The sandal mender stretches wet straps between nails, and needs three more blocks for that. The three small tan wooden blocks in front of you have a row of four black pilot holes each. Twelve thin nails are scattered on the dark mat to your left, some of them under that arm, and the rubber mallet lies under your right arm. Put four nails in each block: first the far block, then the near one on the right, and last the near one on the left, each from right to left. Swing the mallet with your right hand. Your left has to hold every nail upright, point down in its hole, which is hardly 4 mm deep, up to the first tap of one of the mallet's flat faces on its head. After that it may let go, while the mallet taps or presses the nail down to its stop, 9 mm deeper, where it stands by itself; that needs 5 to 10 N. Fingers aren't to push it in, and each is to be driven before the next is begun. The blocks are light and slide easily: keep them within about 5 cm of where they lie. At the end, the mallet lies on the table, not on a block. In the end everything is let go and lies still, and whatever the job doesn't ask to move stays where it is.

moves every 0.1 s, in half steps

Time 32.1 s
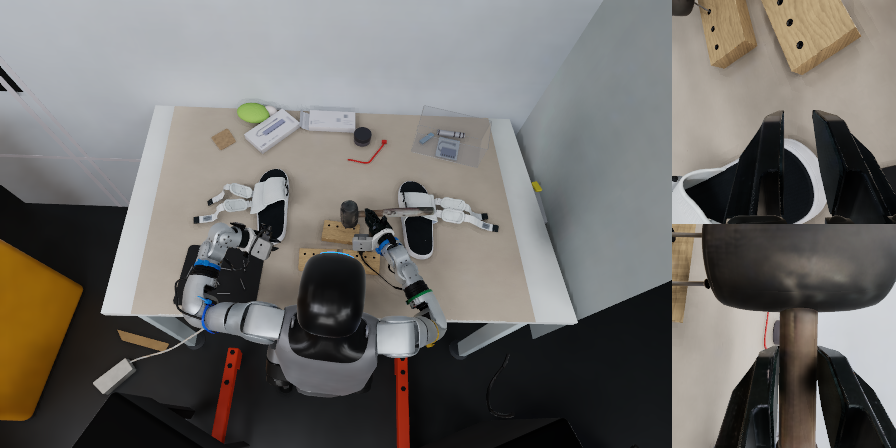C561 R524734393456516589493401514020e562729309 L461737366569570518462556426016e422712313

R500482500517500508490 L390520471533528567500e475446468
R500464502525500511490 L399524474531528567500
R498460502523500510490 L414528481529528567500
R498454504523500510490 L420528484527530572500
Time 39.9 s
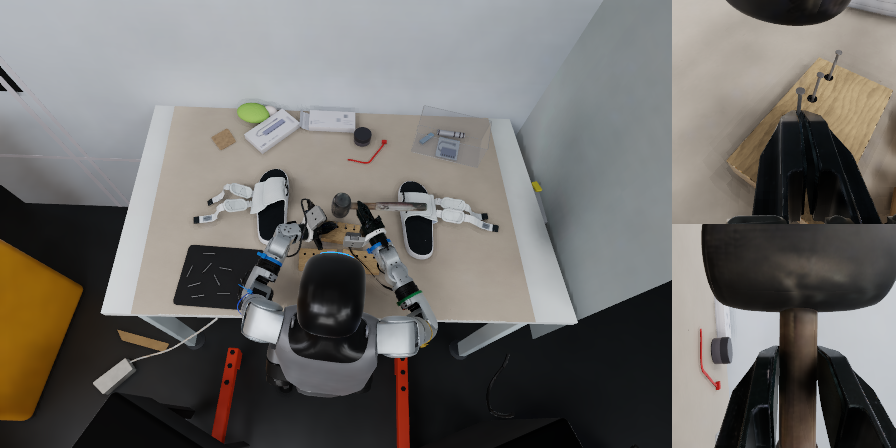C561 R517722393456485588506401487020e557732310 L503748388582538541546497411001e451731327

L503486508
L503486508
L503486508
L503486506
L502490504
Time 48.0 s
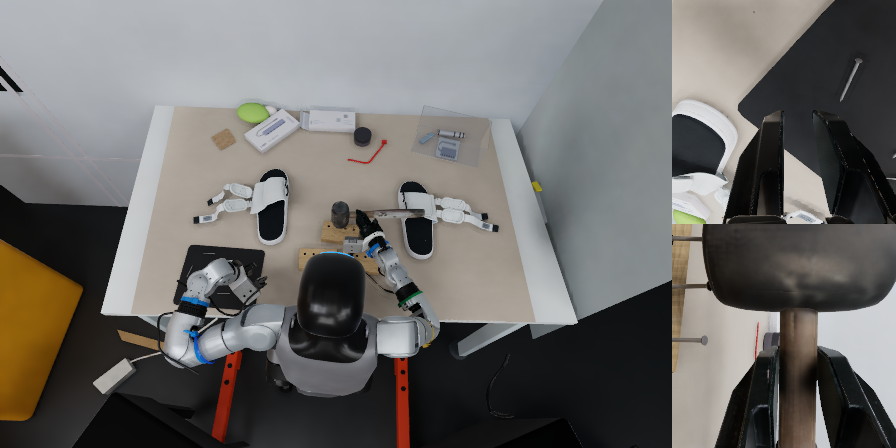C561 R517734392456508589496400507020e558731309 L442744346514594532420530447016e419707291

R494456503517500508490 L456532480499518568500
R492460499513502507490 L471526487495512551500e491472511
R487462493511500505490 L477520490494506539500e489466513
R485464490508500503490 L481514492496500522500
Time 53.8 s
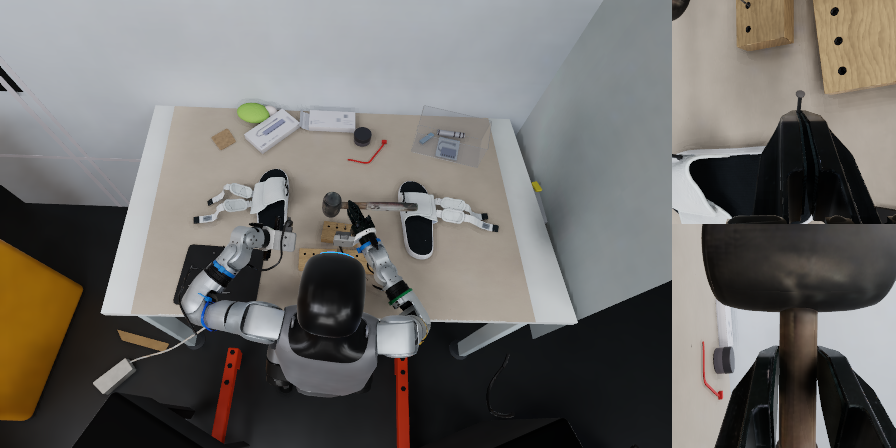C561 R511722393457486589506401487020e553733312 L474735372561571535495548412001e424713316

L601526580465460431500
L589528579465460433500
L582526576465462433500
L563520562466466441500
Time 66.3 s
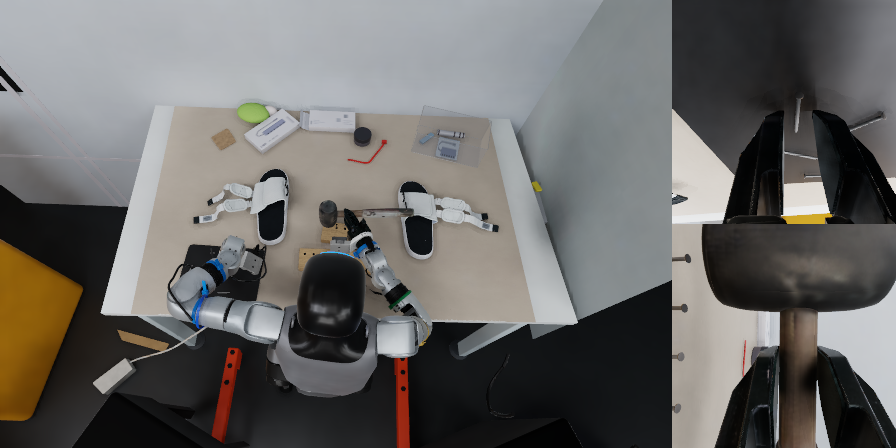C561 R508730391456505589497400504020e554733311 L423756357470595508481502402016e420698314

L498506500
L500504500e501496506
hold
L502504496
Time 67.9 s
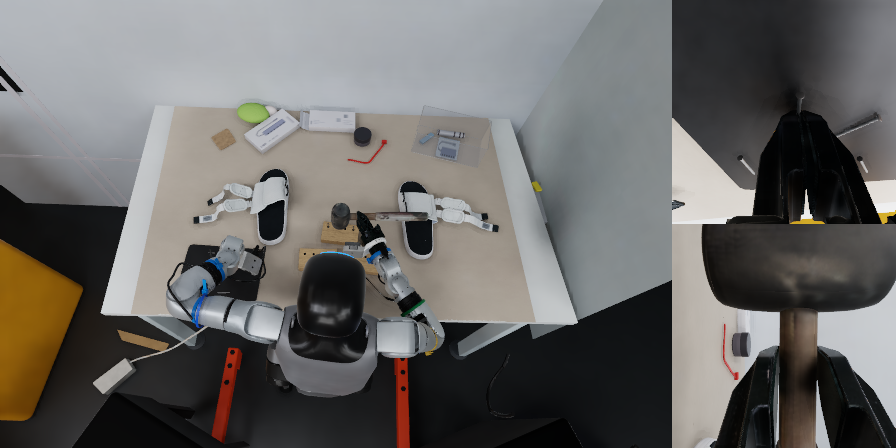C561 R518724384456495590501400495020e561731303 L423755356473596505481500402001e420696314

R556478462511500507490 L535438504486500459500
R556482462511500507490 L575420504484496445500
R556484462511498507490 L611414503481494438500
R558488460509500505490 L635420500484490441500
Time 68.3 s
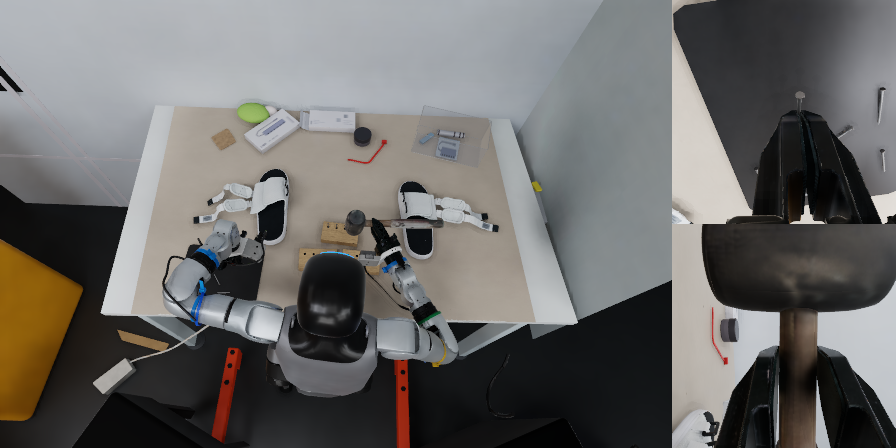C561 R528721378456489589504401489020e567728294 L437744357504600495482495402001e420691316

R558490460508500503490 L640430498484488445500e512506537
R558490462504500504490 L644448493485482453500e517512545
R558492462 L642460489484478457500
R557498468 L646478489482476460500
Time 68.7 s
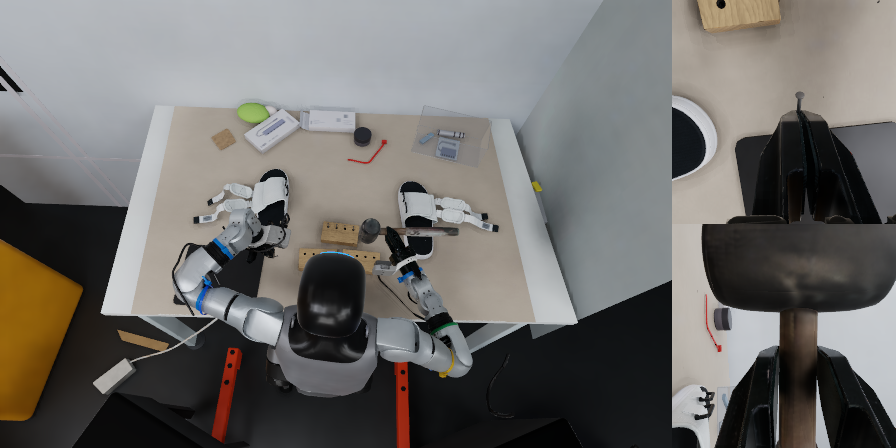C561 R537720371456486588505401486020e571722287 L463735357534593489488493401001e424695324

R553502472 L642478495488474461500
R540504480 L643486501492470463500e553540563
R533506485 L641490506494466464500e564550560
R521506492 L640500508498464464500
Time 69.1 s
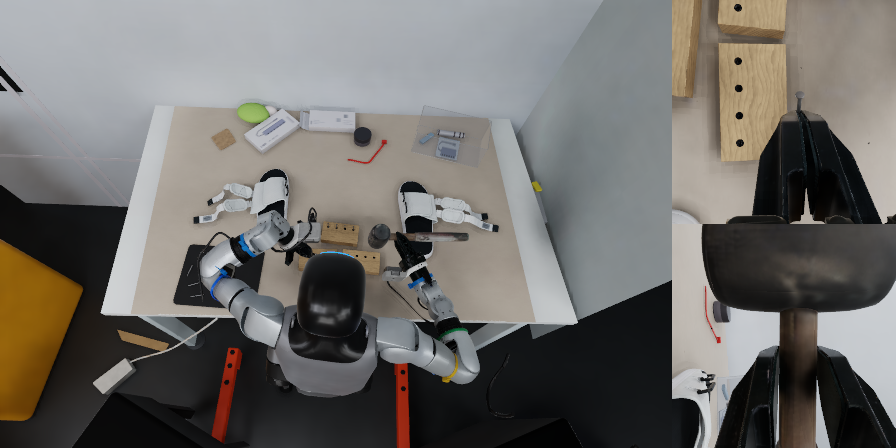C561 R543720368456484588506401485020e573718283 L486733356555583490499489401001e432703334

R516506496 L638508512500462466500
R510506499 L625510521508458465500
R510508499 L616516528513456467500
R510506499 L606524537522448464500
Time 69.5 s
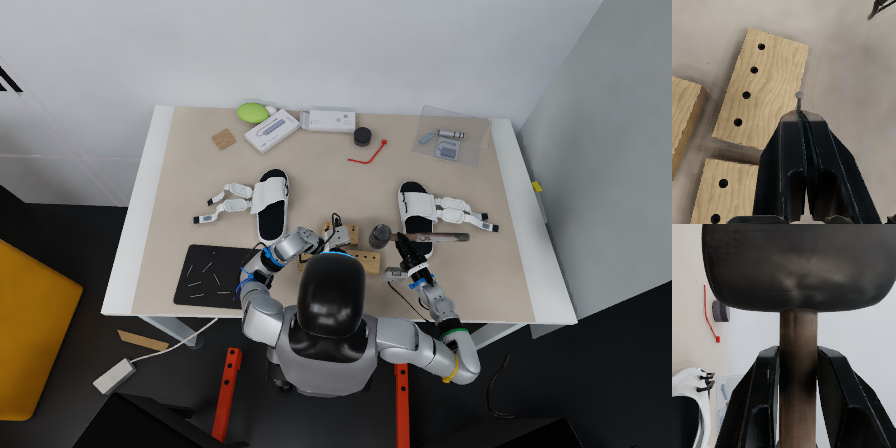C561 R543720367455484588506401485020e573718283 L514738356575566506520486403001e453724335

R510506499 L607528543530444461500
R508506499 L585524545536448462500
R506504499 L567516541539454468500
L543504530534470476500
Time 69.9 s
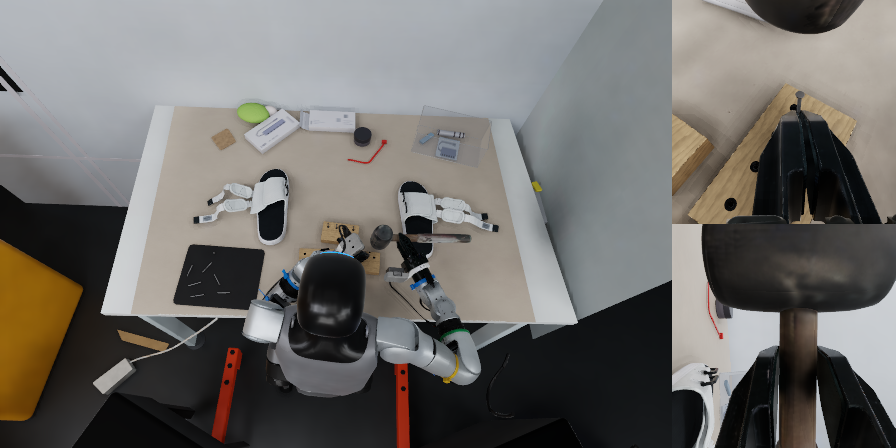C561 R544721367456485589506401486020e573718282 L525745362579549536545492411001e463737321

L534492517528482481500e507514469
L519496510519492490500
L516502498510498495500
L513500493
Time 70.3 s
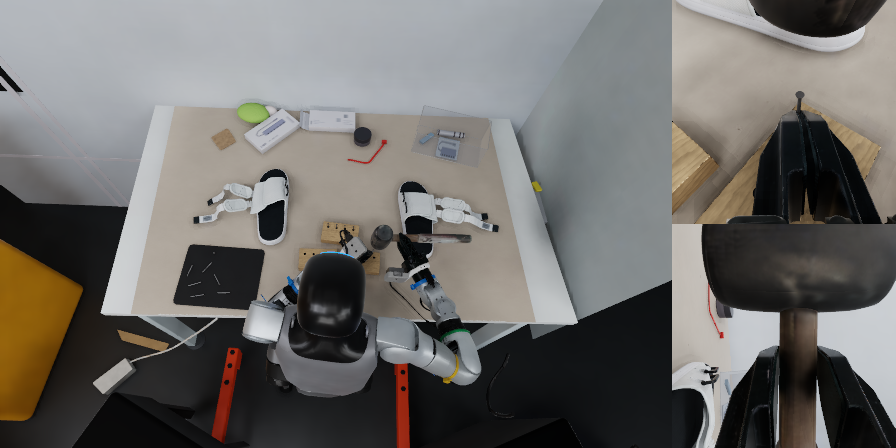C561 R545721367457485589506401486020e573717282 L528747364578540549554499416001e463739316

L509494493
L509490493
L509490493
L509490493
L509490493
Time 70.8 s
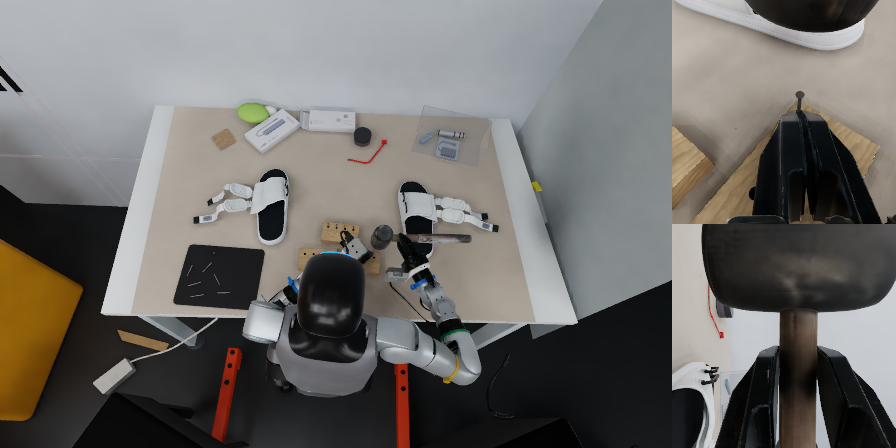C561 R545721367457485589506401486020e573717282 L529747364578539549553499415001e463739316

L508490495
L506492497
L502496500
hold
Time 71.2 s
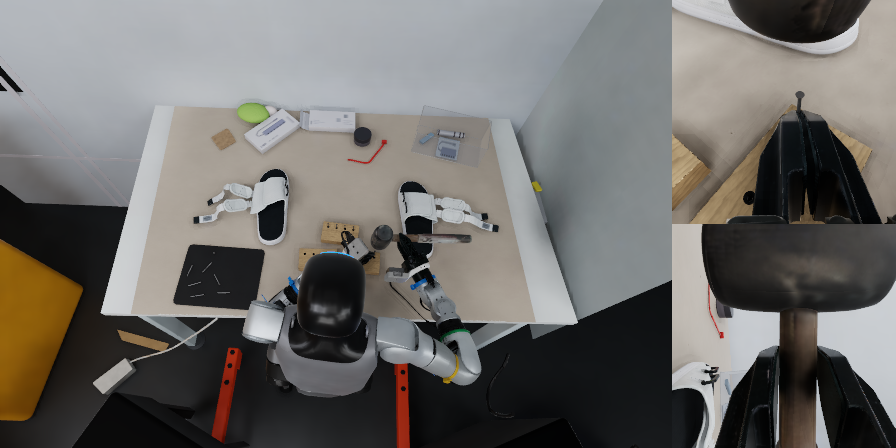C561 R545721367456485589506401486020e573717282 L529746363579538548553499415001e463739316

hold
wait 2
R498502500 L502500500
R498506500498500498490 L504500500
R498508500 L506502497
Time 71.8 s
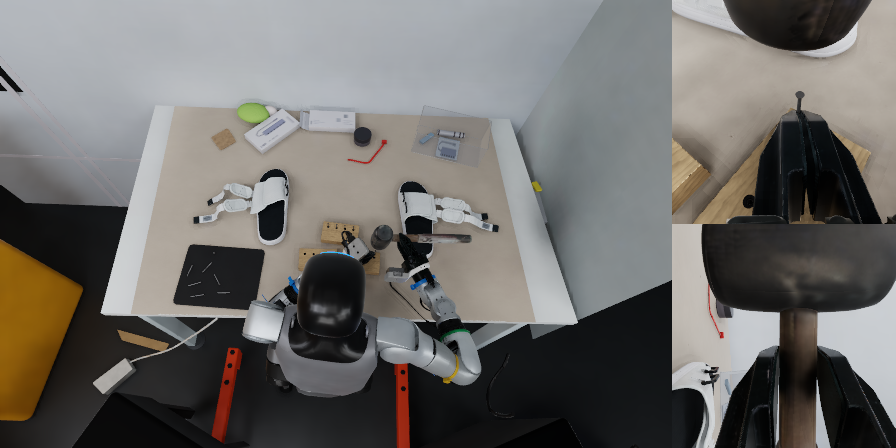C561 R545721367456485589506401487020e573717282 L530746363579538548552500415001e463739316

R498510500496500496490 L504506500
R498512500494500497490 L502508500
R498512500494500497490 L500510500
R498512500 L500512500
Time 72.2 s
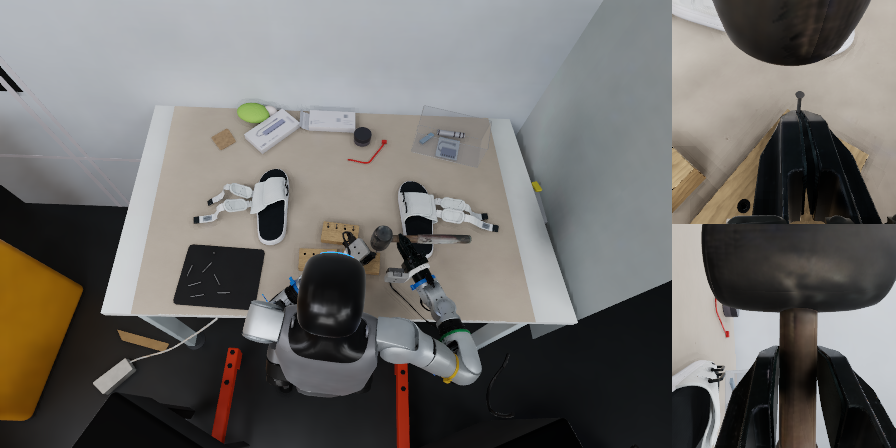C561 R544722367456488589504401489020e573717282 L531746363579538548552499414001e463739316

R496512500496498498490 L498514500
R498510500 L498514502
R498506500 L498512500
L498510500
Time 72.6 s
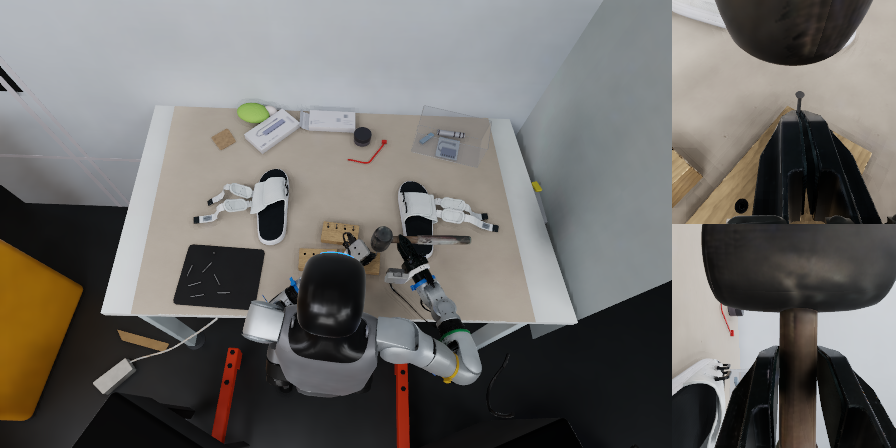C561 R545724367456490589504401490020e573717282 L531747363579538548552499415001e463739315

L498508500
L496506500
L496506500
L496506500
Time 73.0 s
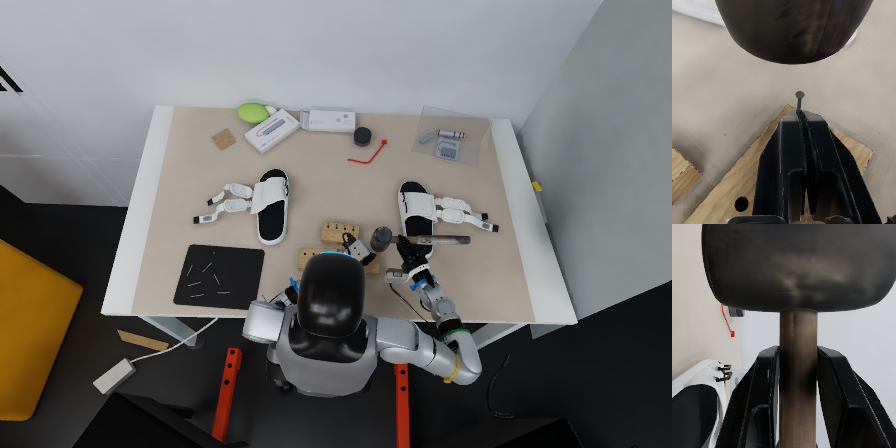C561 R545724367456490589504401491020e573717282 L531748363579538548552500415001e463739315

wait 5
R500502500
R500504500498500498490
R500512502494500497490
R500518502489502495490
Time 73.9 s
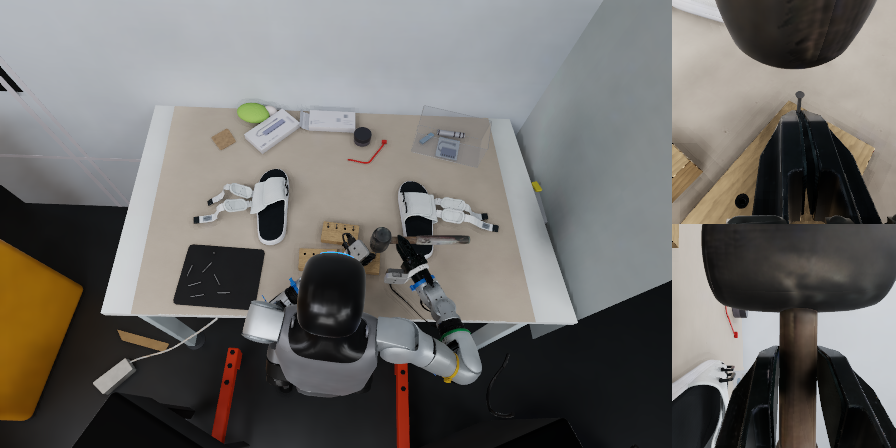C561 R544725367455493589502400493020e573717283 L530748363579538548552500415001e463739315

R500528502483502494490
R502536500479502492490
R502544498475500491490
R502544498475500491490
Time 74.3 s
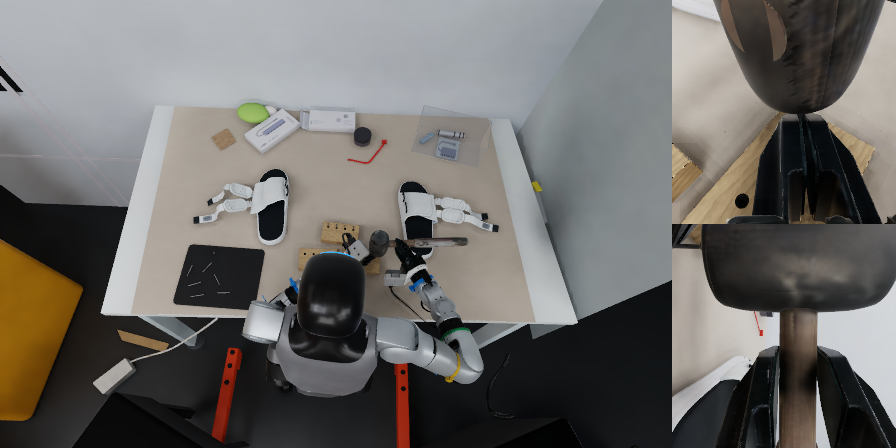C561 R544731367455505589497400504020e574716283 L530748363579538548552500415001e463739315

R502530498483500494490
R502520498490502497490
R502516496492502499490
R502516496492500499490
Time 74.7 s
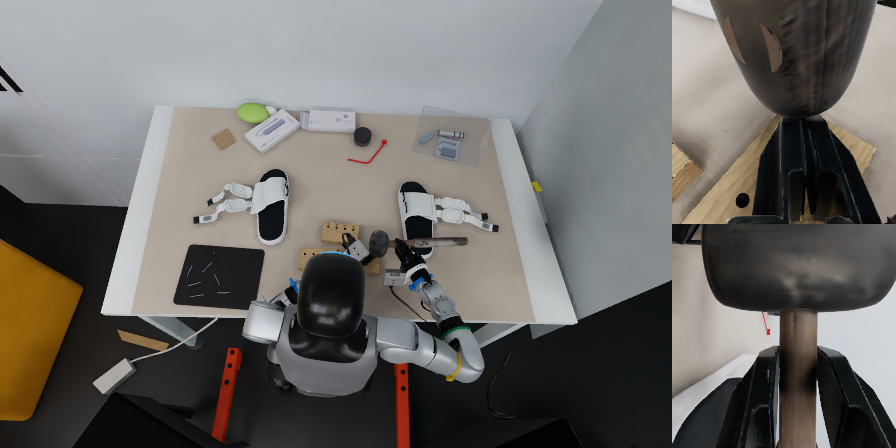C561 R544732368456508589495400507020e574716283 L530748363579538548552500415001e463739315

R502516496492500499490
R504516496494500499490
R502514496494500499490
R502514496494500499490
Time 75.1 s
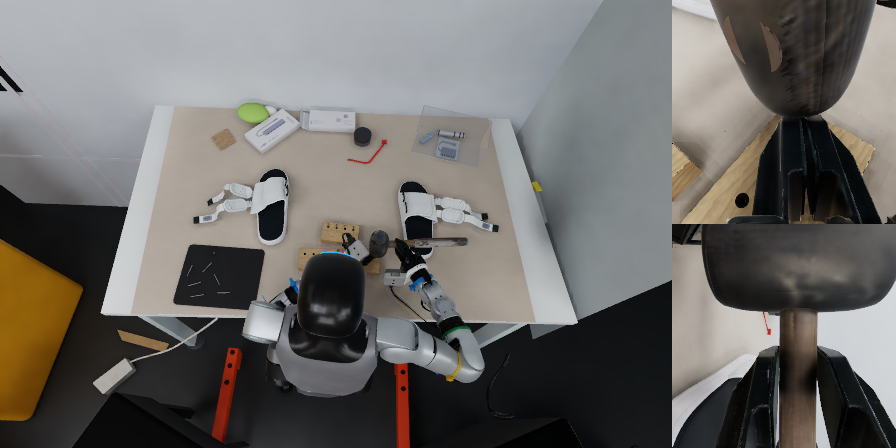C561 R544732368456508589496400507020e574716284 L530748363579538548552499415001e463739315

R502514498
R502512498
R502510498
R502506498
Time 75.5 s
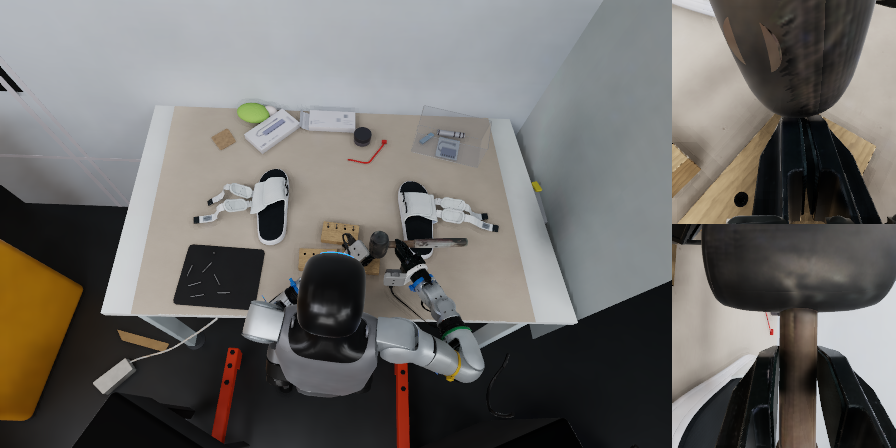C561 R544733368456509589496400508020e574716283 L530749363579539548552499415001e463739315

R502506498 L502496502
R502504498
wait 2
L500496502
L500496502502500498516
L500496502502500498516
L500496502502500498512
R498498502
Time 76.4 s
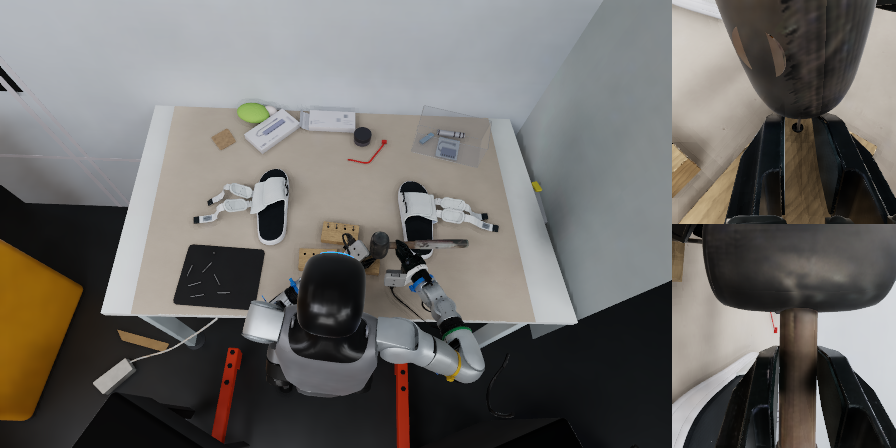C561 R544733368456511589495401510020e574715283 L530749363579539548552499415015e463739315

R498496500
R498498500
hold
R498502500500500500490 L489496493507512505500
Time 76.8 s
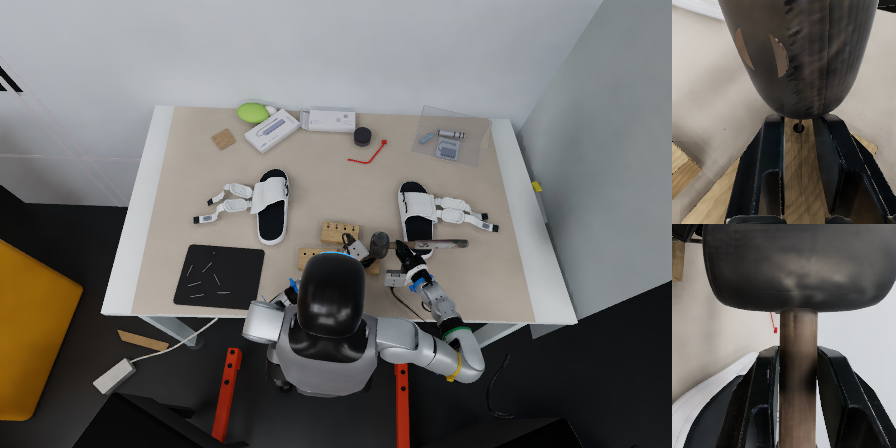C561 R544733368456511589495401510020e574715283 L530749363579538548552500414015e461738316

R498504500498500498490 L478494486515522510500
R500514498491500495490 L443480472527540525500
R502522498487500493490 L415474458534554535500
R502528496483500492490 L381468454537556544500
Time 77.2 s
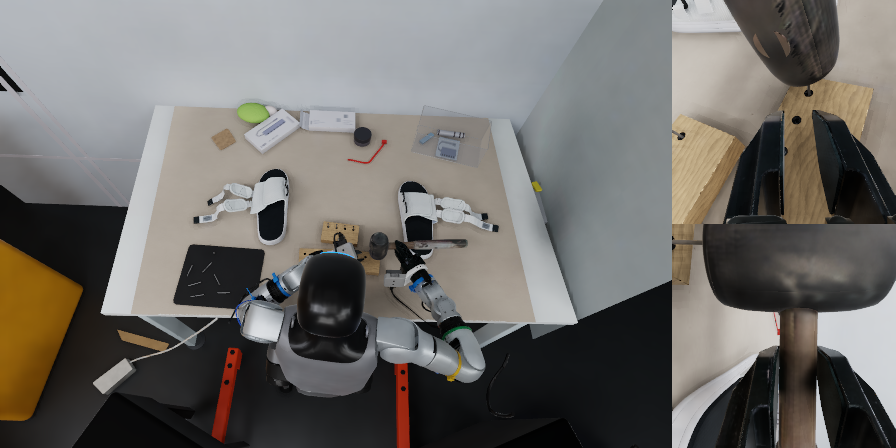C561 R544734367456513589494401511020e575715283 L521744362583541539534520408016e450735320

R503538494481502490490 L368464447533554545500
R506534495483502492490 L357458454529544543500
R508532495485502493490 L353460459526536542500
R507530493487502493490 L358462466524524538500
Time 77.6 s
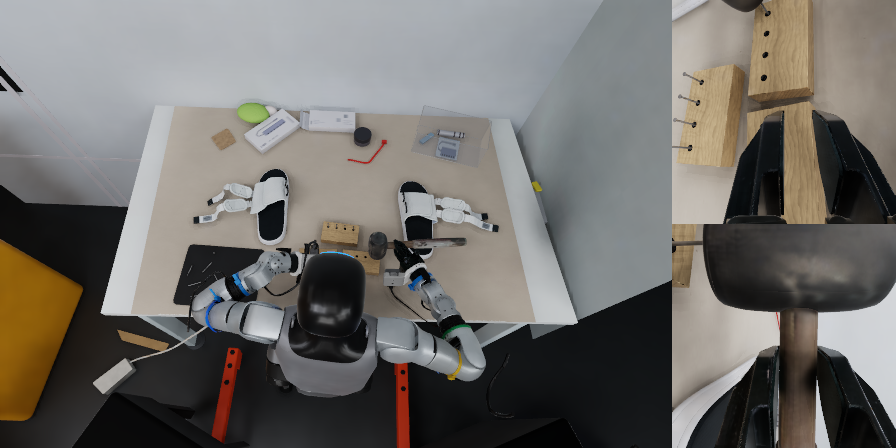C561 R543734368455515588492401513020e575715284 L493738352576560523494542409016e425716313

R507530493487502493490 L363462476524518534500
R508512495496502498490 L368464486526512534500
R506496499506502503490 L365466494528508535500
R504478500517502508490 L349476499531500545500
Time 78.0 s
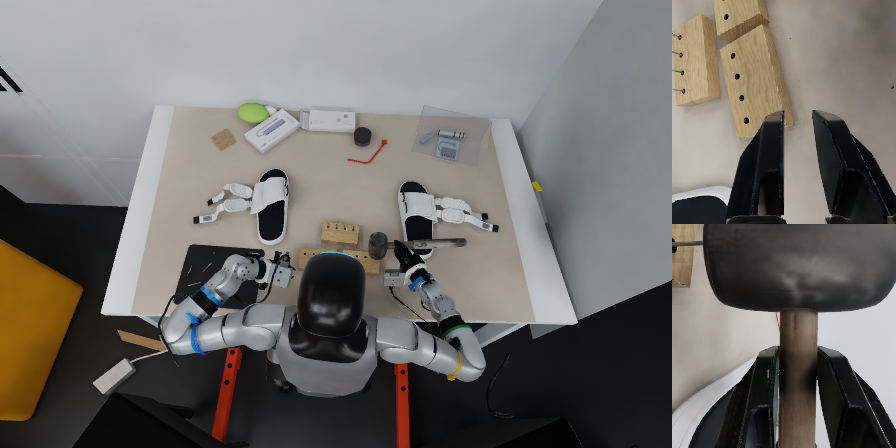C561 R544734368455514588494401512020e575715284 L472734345566572522477548415016e418704295

R502462502525502511490 L333488499530492553500
R502458504525502509490 L322508492519482564500
R503452508525502509490 L319522484511474569500
R501454506521502508490 L335540481498464575500
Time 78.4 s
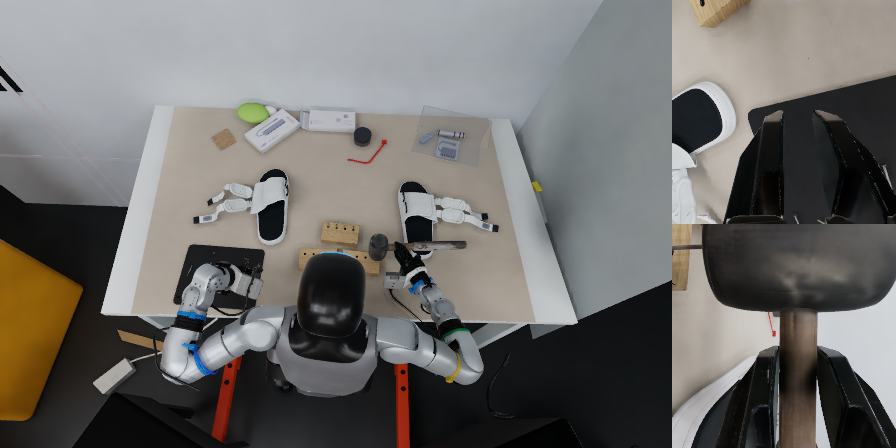C561 R544734366455508589496400508020e574716282 L445736342536586535466547419016e421704282

R501458506519502506490 L351550481488454578500e505474471
R496464502515502505490 L386552484476452575500e489462511
R492464499512500503490 L410550485469450570500
R489466495510502503490 L441538490470456555500
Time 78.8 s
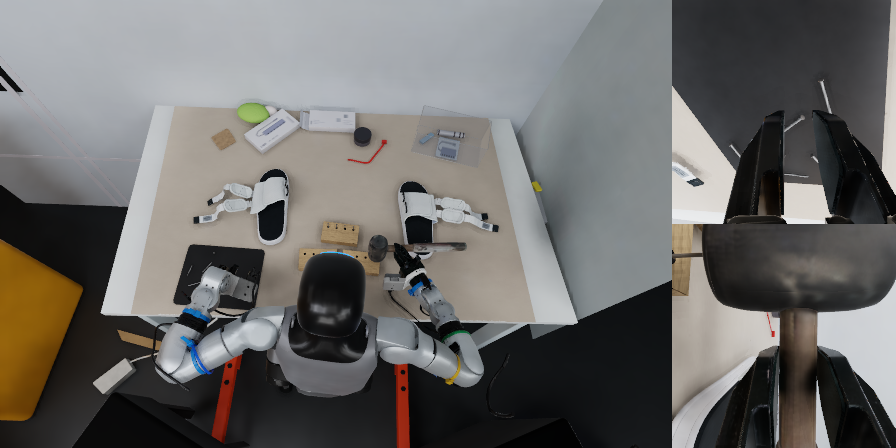C561 R543734365455509589497400508020e574716281 L429745340490596526469522408016e420700284

R489468493510502501490 L456532486468460543500
R492466499512502503490 L468522485475468529500e486456578
R497466506514500503490 L474518483478474520500e493452565
R499466510514500503490 L480512484487480511500
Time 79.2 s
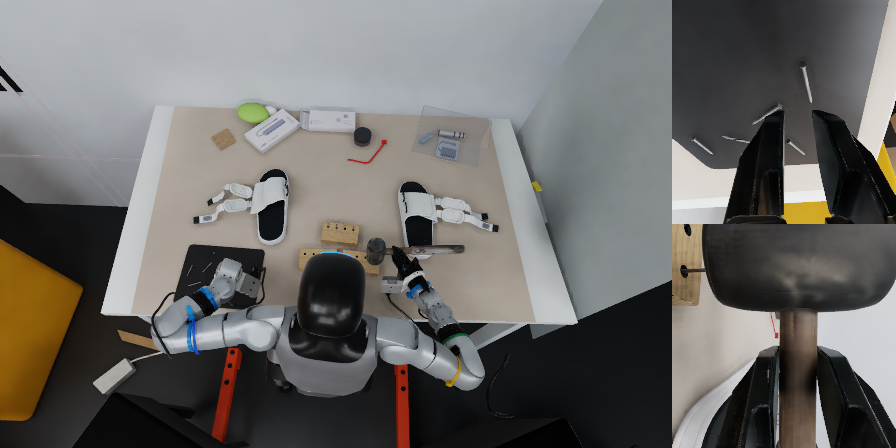C561 R542734363455511589496401510020e574715280 L426749340471595511477504403016e417694296

R501468510514502503490 L487506489494484505500
R501468510514502503490 L485502493498488504500
R501466510515502505490 L488498497500490504500
R501470508513500505490 L488498497500492504500
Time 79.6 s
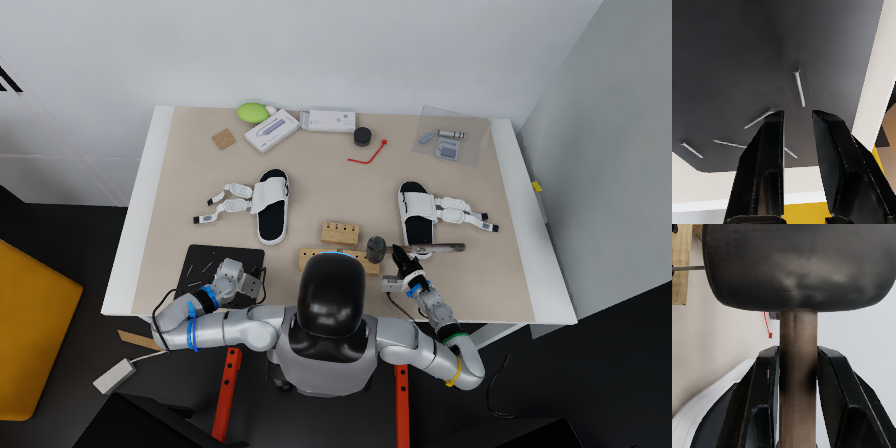C561 R542731364455507589496400506020e574715280 L426749339471595509480503402016e417693297

R501480506508500503490 L488498499500492504500
R500492502 L488498501500494504500
L492500501
L496500498
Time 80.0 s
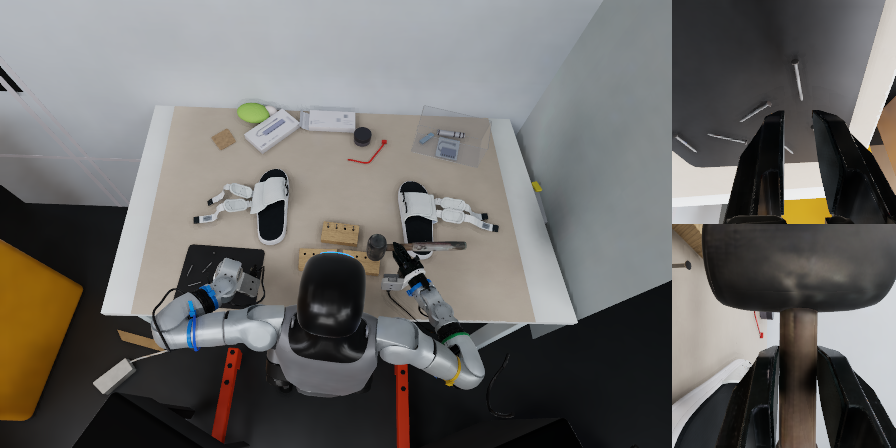C561 R542730364455504589497400503020e574715280 L424749339469595508482503402016e417693298

hold
hold
hold
hold
L500510500
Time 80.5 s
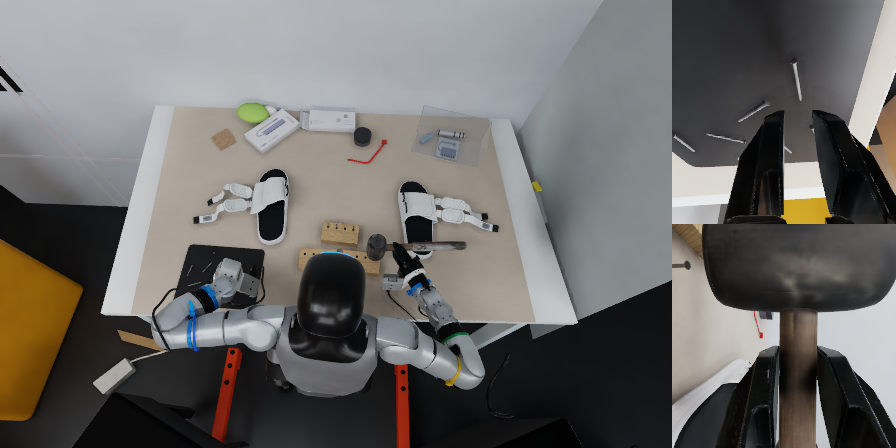C561 R542730364455504589497400503020e574715280 L424749339469595508483503402016e417693298

L498518500
L498528498
L498534496
L499530494e502498520
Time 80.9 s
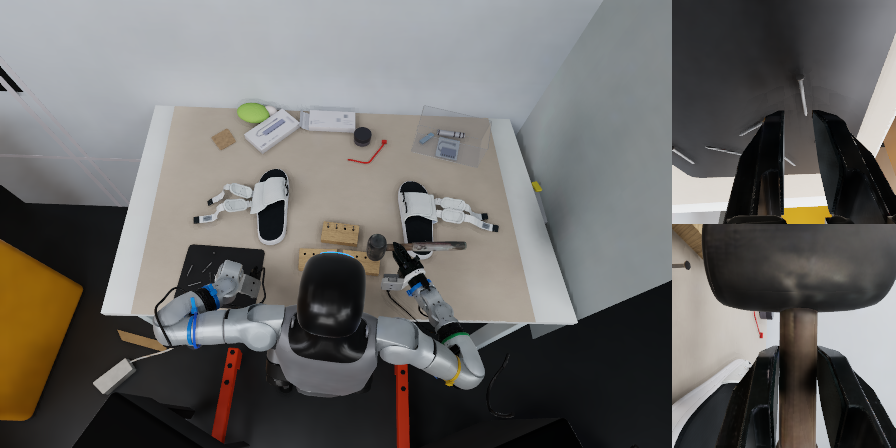C561 R542730364455504589497400503020e574715280 L424753339469595509482504402016e417693300

L497528492e502500516
L499520492
L499518494
L499510494
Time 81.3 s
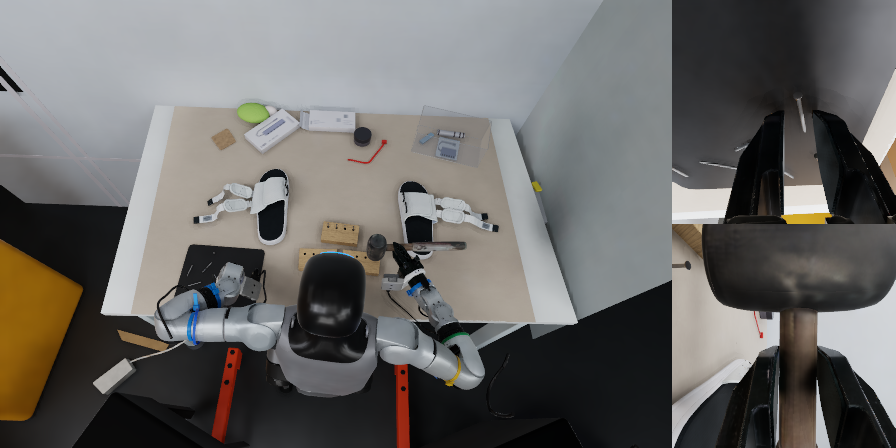C561 R542730364455504589497400503020e574715280 L424756339469595508483503402016e417694302

L500506496
L500504498
L500504498
L500504498
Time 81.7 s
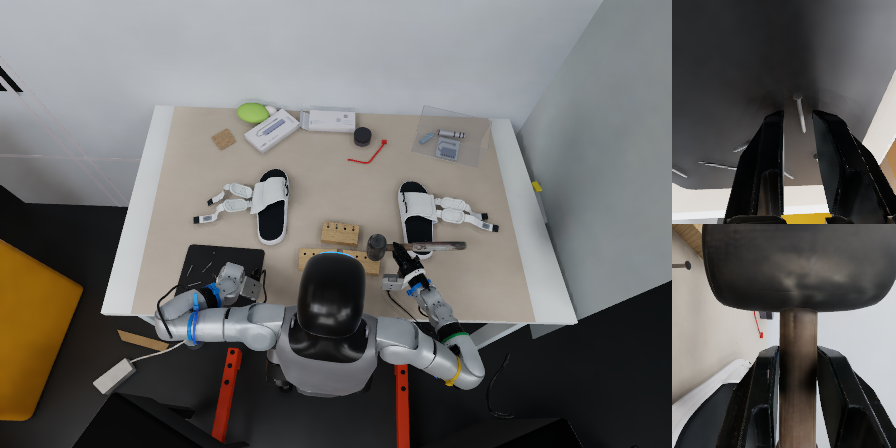C561 R542730364455504589497400503020e574715280 L424756339469595508483503401016e417694302

L500504498
L500504498
L500504496
L500504496
L500504498
hold
L500504496
L500504496
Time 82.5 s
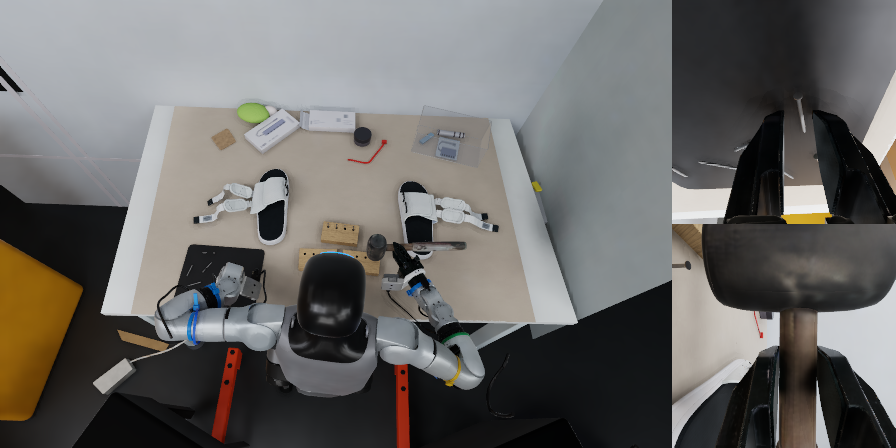C561 R542730364455504589497400503020e574715280 L424756339469595508483503401016e417694302

R500492502502500502490 L500504496498500500484
R500484502504500504490 L500504498498500500484
R494470505515500507490 L502504498498502500494
R491456507523500512490 L502504496
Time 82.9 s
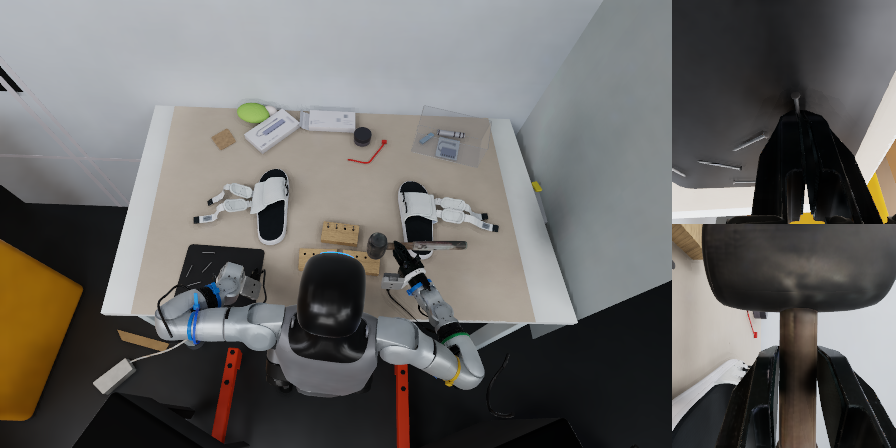C561 R542727364456499590500400499020e573716280 L424756339468594508483503401001e417694302

R483460512525500511490 L502500496500500496500
R479468514525500509490 L502498496499498494500
R479484512515500507490 L504486502503496486500
R485496510 L508478501504492479500
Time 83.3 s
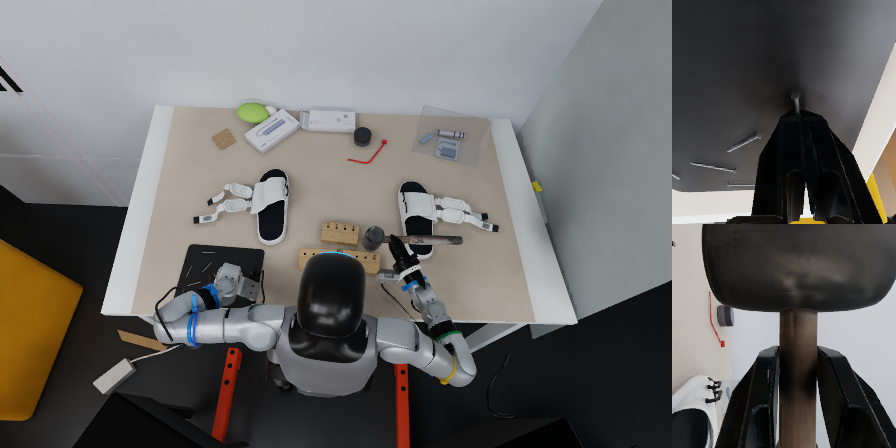C561 R539721366457485589506401486020e571720282 L423756337472596506485502401001e417693299

R492500505 L528448517512486461500
R494500503 L544422536520480444500
R496500500 L577406548525478431500
R494498501 L602402554525478427500
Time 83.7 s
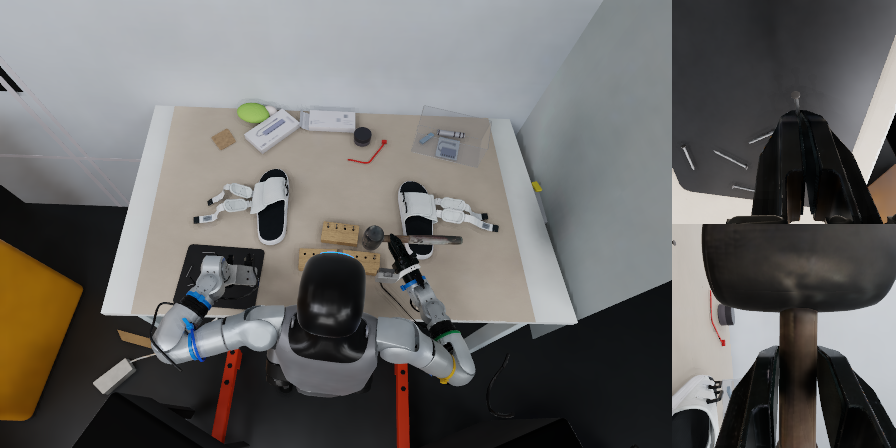C561 R539722367457485589506401486020e571721282 L432744343504599516502515401001e417697292

R494498501 L630416551523478429500
R496498500 L641432542515478432500e497502549
R496498498 L644454533510480439500e499498564
L644472527504482445500
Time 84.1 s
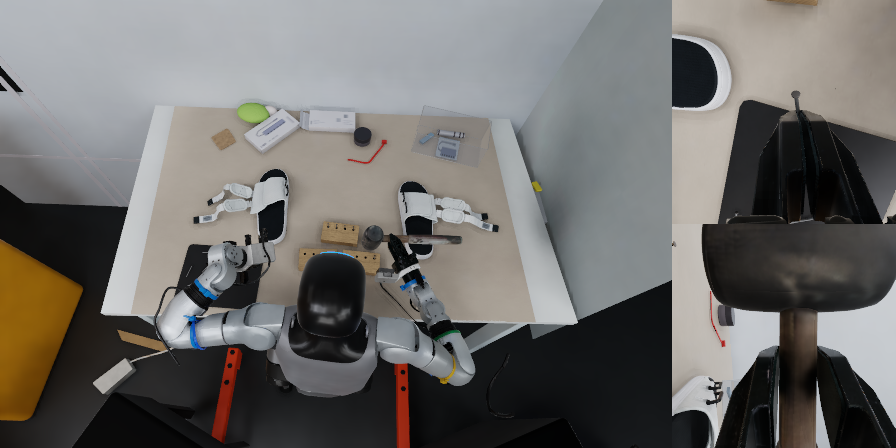C561 R538722367457485589506401486020e571721282 L456731353539586533521527406001e418700301

L633490518503484451500
L619506508496488462500
L615522502493488467500
L615526504495490470500e566576594
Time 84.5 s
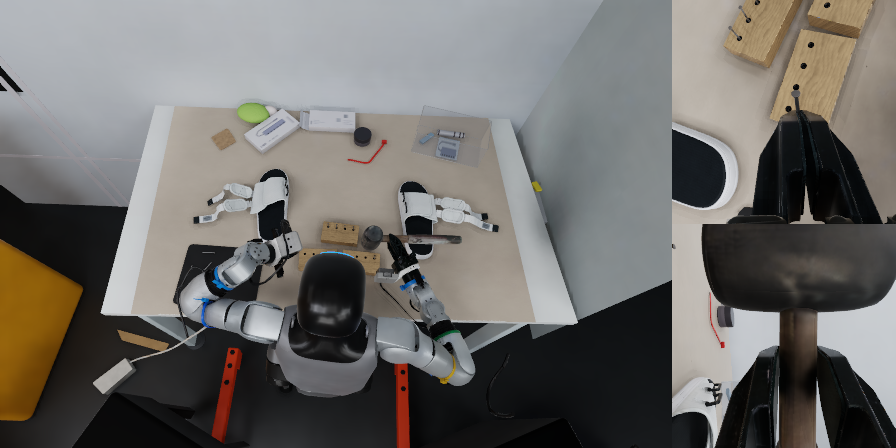C561 R538722367457485589506401486020e571721282 L476727358558570542535525410001e422708316

L623538503495492472500e588586577
L633538506499492472500
L646542511504494465500
L642546515509492467500e577558502
